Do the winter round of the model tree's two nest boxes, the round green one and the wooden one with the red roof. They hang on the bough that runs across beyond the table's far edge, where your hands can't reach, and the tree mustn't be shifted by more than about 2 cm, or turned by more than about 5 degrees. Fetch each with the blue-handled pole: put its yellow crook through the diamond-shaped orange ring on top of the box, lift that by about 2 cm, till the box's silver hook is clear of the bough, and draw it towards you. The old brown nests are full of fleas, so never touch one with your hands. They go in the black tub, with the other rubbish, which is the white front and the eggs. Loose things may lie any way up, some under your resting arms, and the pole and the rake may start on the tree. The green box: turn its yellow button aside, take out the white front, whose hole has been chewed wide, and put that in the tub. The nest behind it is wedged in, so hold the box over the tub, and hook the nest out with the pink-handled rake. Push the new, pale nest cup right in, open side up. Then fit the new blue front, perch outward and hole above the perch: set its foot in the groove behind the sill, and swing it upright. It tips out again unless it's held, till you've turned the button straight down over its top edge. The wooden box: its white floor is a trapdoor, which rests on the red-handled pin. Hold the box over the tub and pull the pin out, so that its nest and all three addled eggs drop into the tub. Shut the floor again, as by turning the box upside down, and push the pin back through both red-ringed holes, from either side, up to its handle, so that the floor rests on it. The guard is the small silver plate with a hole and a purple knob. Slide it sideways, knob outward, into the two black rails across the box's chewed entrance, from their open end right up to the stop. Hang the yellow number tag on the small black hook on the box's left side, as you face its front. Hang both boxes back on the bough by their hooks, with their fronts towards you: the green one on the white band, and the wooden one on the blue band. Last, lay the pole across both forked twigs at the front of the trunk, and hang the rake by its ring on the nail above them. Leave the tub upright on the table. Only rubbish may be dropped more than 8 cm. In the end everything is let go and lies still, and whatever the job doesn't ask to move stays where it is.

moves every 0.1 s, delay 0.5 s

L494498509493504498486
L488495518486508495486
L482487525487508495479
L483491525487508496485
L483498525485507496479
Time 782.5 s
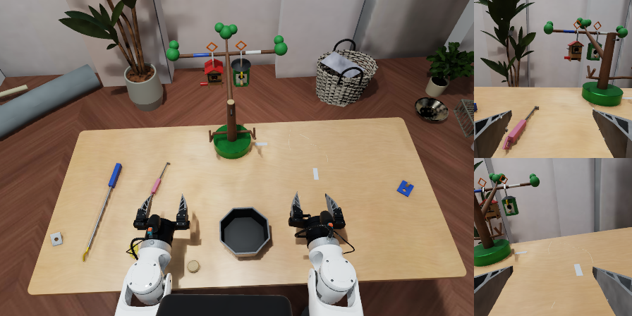C555 R548716372496517598599515501081e544692231 L447719374507515599600494494078e439694235

L482502525485507496486
L483506525485507496479
L481510524484507496485
L484513523485506496485
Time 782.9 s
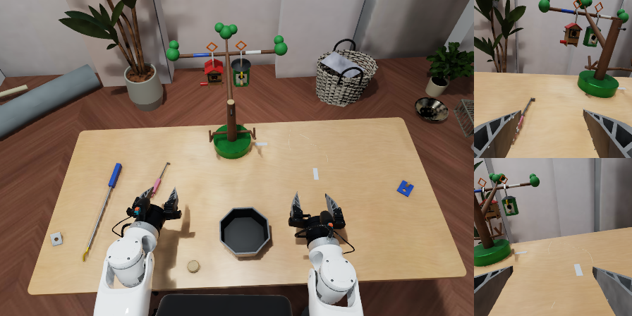C555 R548716372496517598599515501081e544692231 L443718381520533592598485484055e433695244

L486514521487505497492
L490513516490504497500
L491511512492503498500
L494510509493503499500
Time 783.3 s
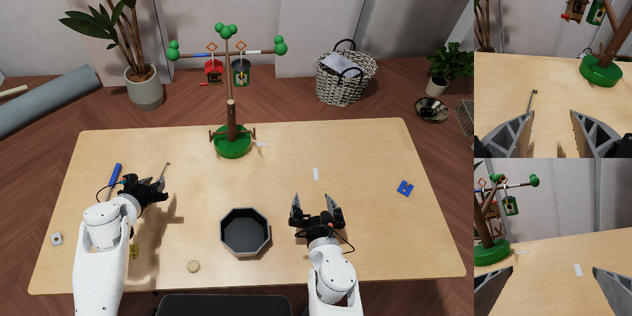C555 R548716372496517598599515501081e544692231 L438722390533553578594474479027e424693261

L494508508495502499500
L494507506496501500500
L495506505496501500500e490489512
L496505505497501500500e490489512
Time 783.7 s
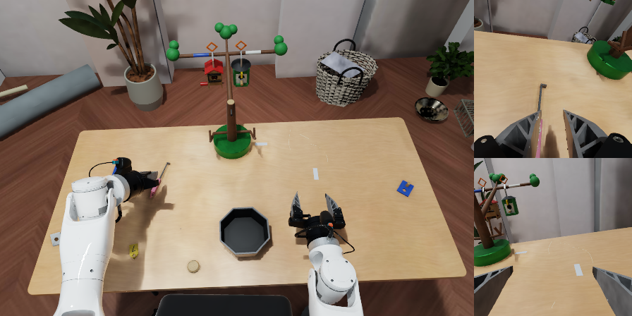C555 R548716372496517598599515501081e544692231 L434728397540563567592467477020e417687276

L495505505497501500500
L497505504497502499500
L496503504498501500500
L496502502
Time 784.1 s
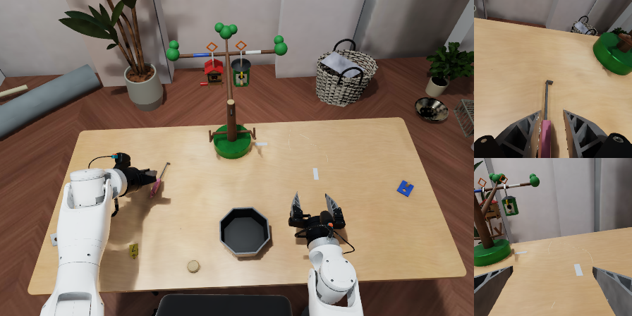C555 R548716372496517598599515501081e544692231 L432731400542567561590464477020e415682283

hold
hold
hold
L502506504
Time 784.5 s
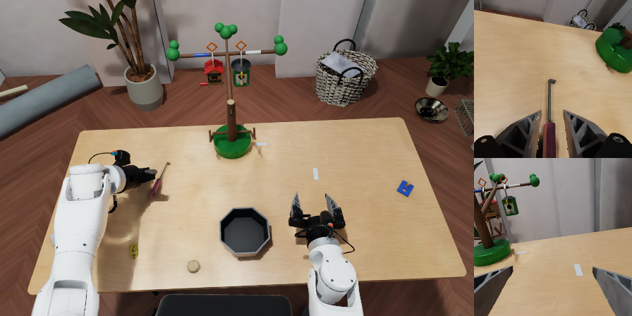C555 R548716372496517598599515501081e544692231 L431733401544569558590462477020e413680286

L504512506
L507511504499500501500
L506508502
L506507503
L505508503
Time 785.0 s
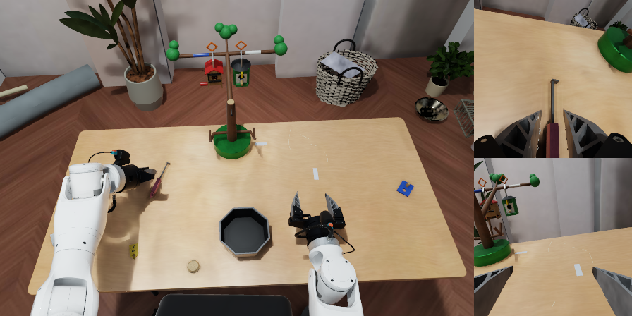C555 R548716372496517598599515501081e544692231 L431735402543569558590463477020e414679288

L505507502
L505506502
L504505502
L503504502
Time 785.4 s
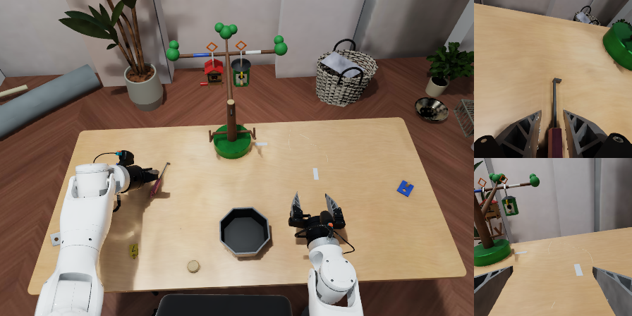C555 R548716372496517598599515501081e544692231 L433739403542570557591464478020e415678290

L503504501
L503503500500501499480
L503502499500501500480
L502501500500500500494
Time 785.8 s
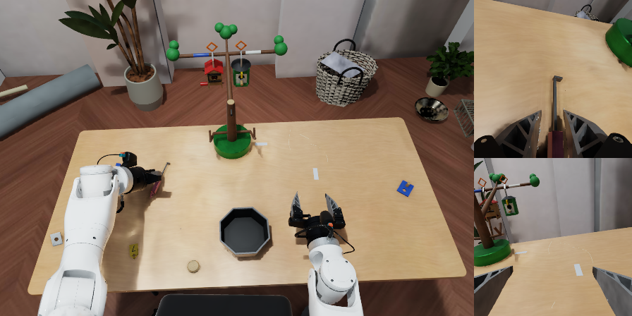C555 R548716372496517598599515501081e544692231 L434741404542570557591464478020e417678291

hold
L502501499
hold
hold
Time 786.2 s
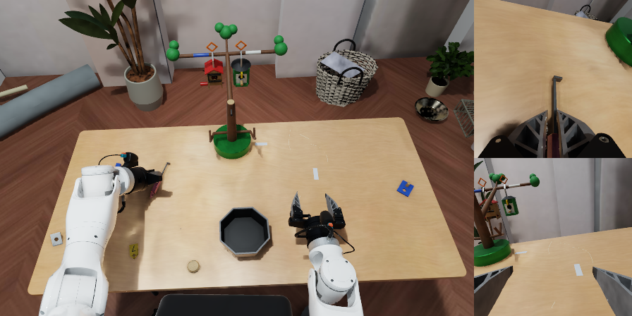C555 R548716372496517598599515501081e544692231 L434741404543570557590464477004e417678292

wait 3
R515503503497503500490 L500500500501500505497
R529506507495506500490 L499499500502501510497
R538504509495508500494 L500498500503501512497
R525503506496506500500 L500498500502501508497
R525503506496506499490 L502498500502501507497
R531505507495507500490 L499499501503501510497
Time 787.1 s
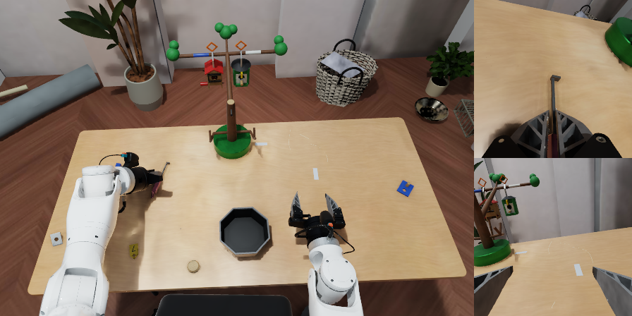C555 R551717372499520598599515498074e544692232 L434741404539571558592468477004e417679291

R538505509494508500494 L502499500504501511497
R525503506496505500500 L502499500502501507497
R525502506497505500490 L502499500502501507497
R531506507495507500490 L499499501503501510497
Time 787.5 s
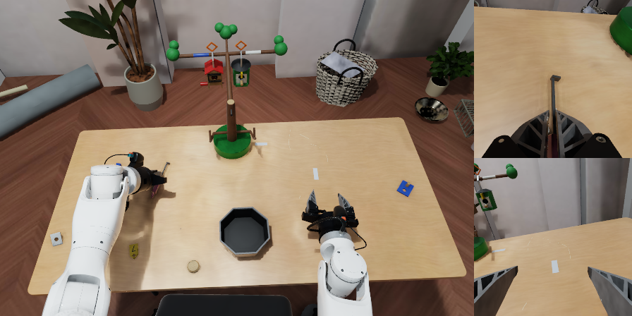C555 R561719374506526596598515490066e545693235 L434741404531574560595480476004e418681288

R538505509495509499495 L502499500503502511497
R524502506497505500500 L502499500502501507497
R524503506496505500490 L502500500502501507497
R532506507495507500490 L499500500502501510497
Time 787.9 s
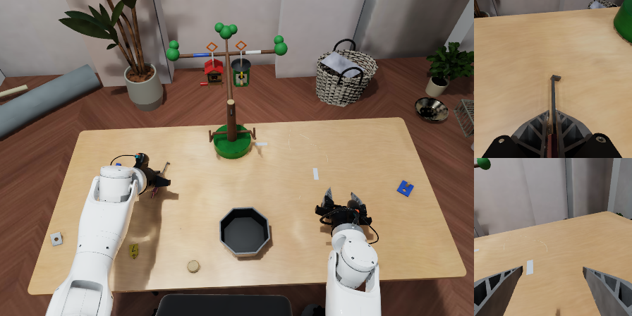C555 R572721377514533593597514480056e546694240 L434741404522575563596493475004e419682286

R538504509495508499494 L501500500503501511497
R525503506496506500500 L501500500502501507497
R524502506496506500489 L502500499502501507497
R531506507495507500490 L500500500502501510497
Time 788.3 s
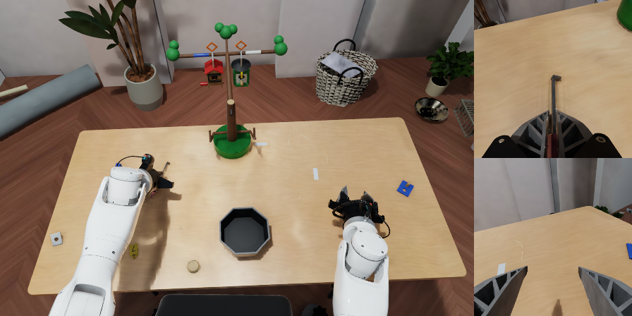C555 R584723379522539589595512471047e548694246 L434741404513574565596506473004e419684285

R538505508495508499495 L502500500502501511497e499500499
R525503505497506500500 L502500500502501507497
R524503506497506500500 L501500499502501507497
R531506507495507500500 L498501499502501510497
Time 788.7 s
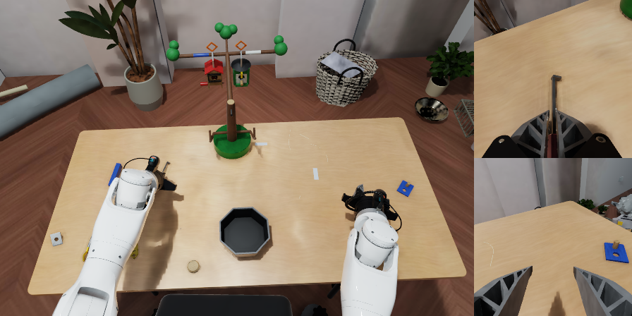C555 R597726382532546583591509460034e551694254 L433741404503573568594522473004e420685284

R536504508495508499500 L501501500502501511497
R525502505496506499500 L502501500501501507497
R519503504497504500500 L502501499501501505497
R520503504497504500500 L500501499501501506497
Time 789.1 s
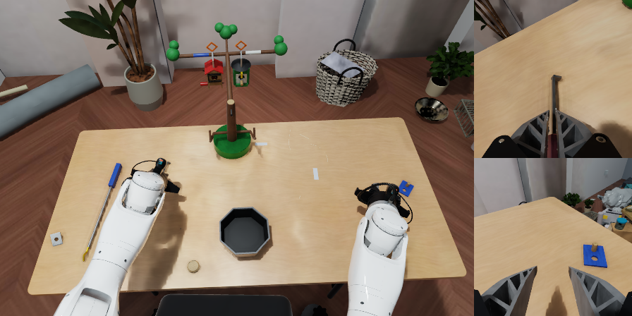C555 R609728384539551577587507451032e554693262 L434741404494570571590534474004e421685283

R520502503497504499500 L500501499501501506497
R515501503498504500500 L501501500501501505497
R512502502498503500500 L501501500501500504497
R510501502498502500500
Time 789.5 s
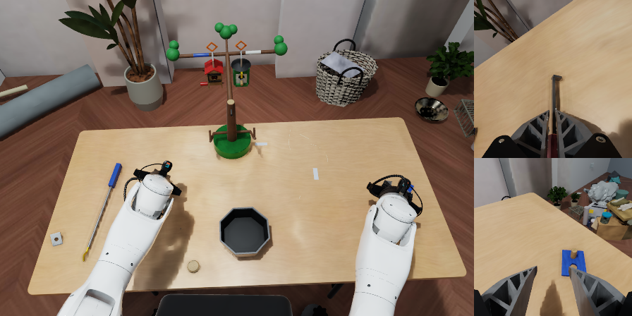C555 R619729386545555570583503444032e557691269 L434740404487567573586544474004e422686283

R510501501499502500500 L500501499500501502497
R509501501499502500500 L499501499500501503497
R509501501499502499500
R509501502499502499500 L499501499500500503497
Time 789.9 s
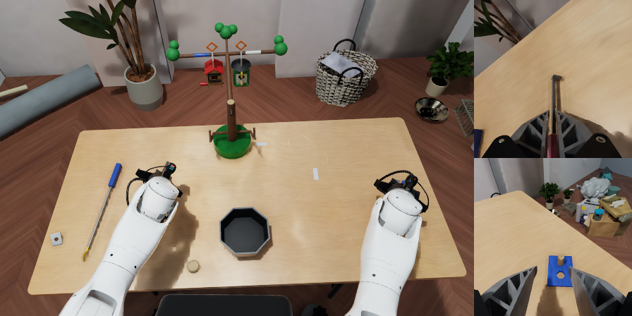C555 R624730387548557567581502441032e558689273 L434740405484565574583550475004e422686283

R506501501
R504499500 L500501500500500501519
R503499500 L500501500500500501519
R502499500 L501500500500500501513
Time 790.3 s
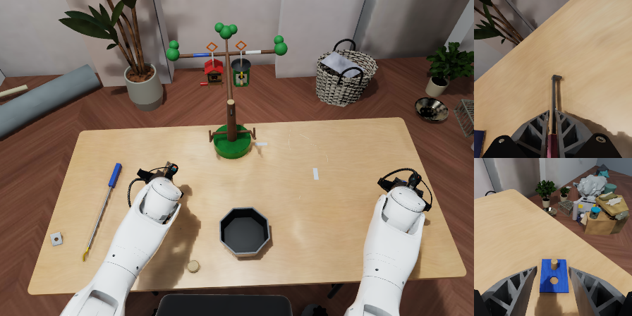C555 R627731387550558565579500439032e560688276 L434740404482564575581552474004e423686283

L502501500
L502501500
L502501499
L502501499
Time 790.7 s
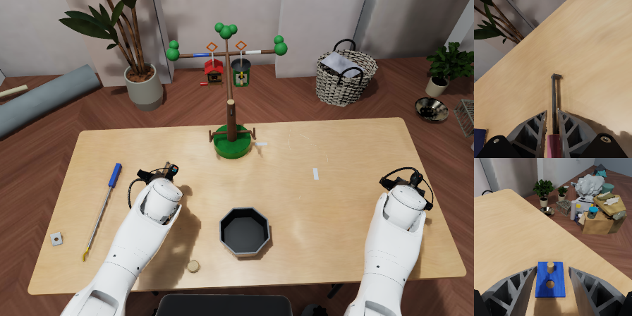C555 R628731388550558564579500438032e560688277 L433740404481563575580554475019e423686283

L502501499
L502501500
L501501500
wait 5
R502507505 L504495495
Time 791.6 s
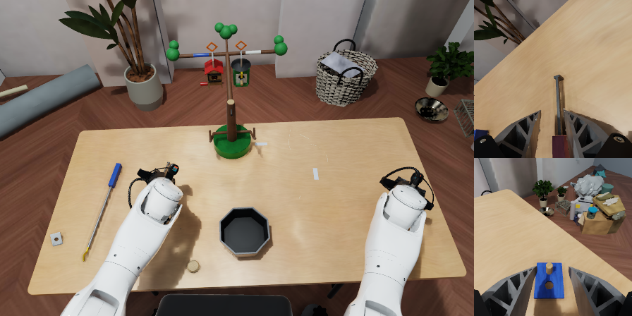C555 R629731388551558564578500438032e561687278 L434740404481564574580554475021e423686282

R503513508 L507489491
R501513508 L505487493
R500511507 L501486497
R500509505 L499487497
R499508504 L499488498
R499507504 L499490498
R500506504 L499490498
R500506503 L498491499
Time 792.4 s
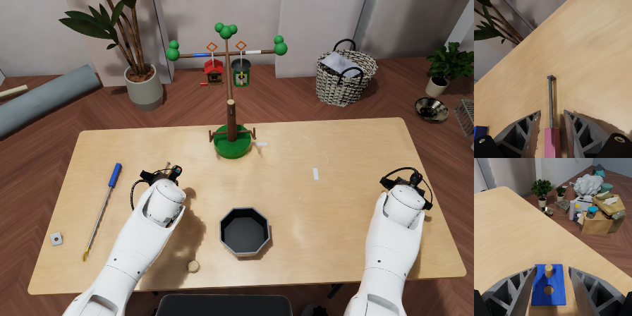C555 R630735390551557564578500437032e562686280 L437738401482565574580553473021e422687280

R499506503 L496493501
R499505503 L496495502
R498503502500499500468 L496496502
R498501501500499500468 L496496502
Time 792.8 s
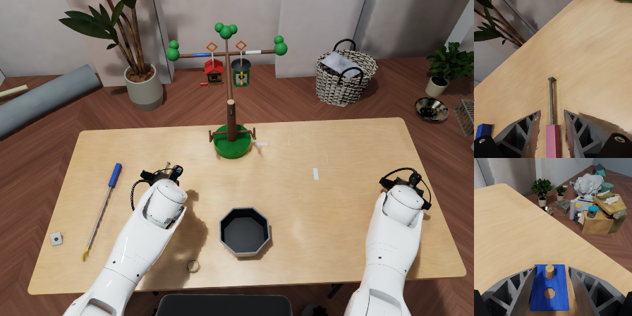C555 R631738391551558564578500437032e563684282 L438734399482565574580553473021e422687279

R498501501500499500483 L496496502
R498501501500499500492 L496496502
R498501501500499500492 L497497501
R498501500500499500492 L498498501
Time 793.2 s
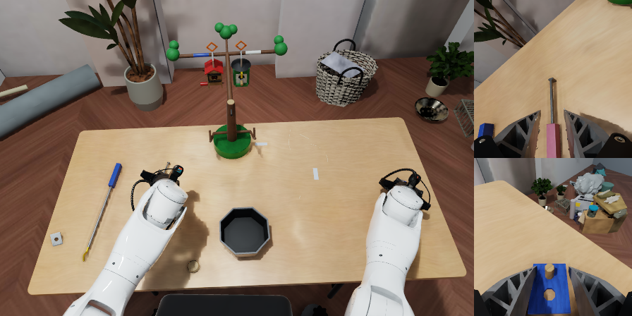C555 R632739392551558564578500438012e563684283 L438734399482565574580553474021e422687279

hold
hold
hold
hold
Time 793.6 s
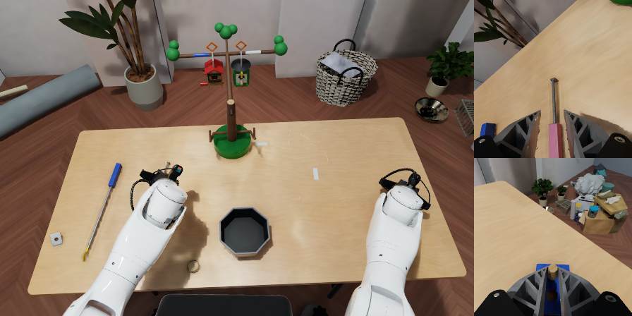C555 R631739392551557564579500438008e563684283 L438733399481564574580554474021e422687279

R500494500 L488499491503498497500
R500488500 L477499481505496495500
R500482501 L471503475505494495500
R500488501 L484502485503496497500
R499489501 L483502484503497496508
R498488500 L478500480505496495508
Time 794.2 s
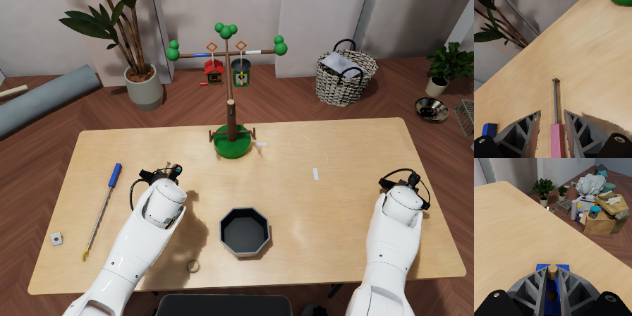C555 R631738392550558564579499439008e563684283 L434732397481562576582552478021e420688275

R498484501 L470503475505494495505
R499490500 L484502485503497496500
R485494501499496501493 L483502484502497497500
R471497502498492502493 L478500480505496495500
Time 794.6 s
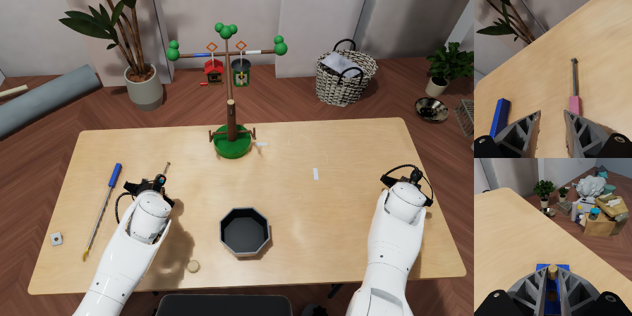C555 R631734392550558564579499439007e563684282 L427732392481559579586549485025e417690266

R463495505499490502493 L471502475505494494500
R478497503500494501493 L483503484502496496500
R477497503500494500493 L483501485503497497508
R469497503499491501493 L479500482505497495508
